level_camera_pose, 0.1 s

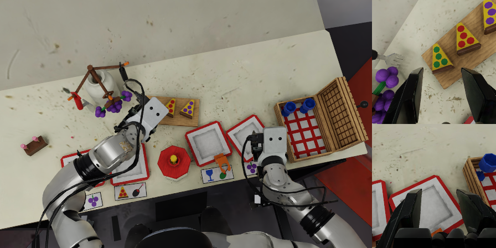R 193 845 228, -3 56 83, 100 -3 5, 38. L -96 842 282, 19 71 67, 71 37 -60, 39. Camera 935, 0 96 29, 100 0 0
R548711307497556583600497505038 L476710321519571567571537440039

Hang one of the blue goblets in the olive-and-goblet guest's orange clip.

R555708310503553585600498498038 L467707320517560578571547448042
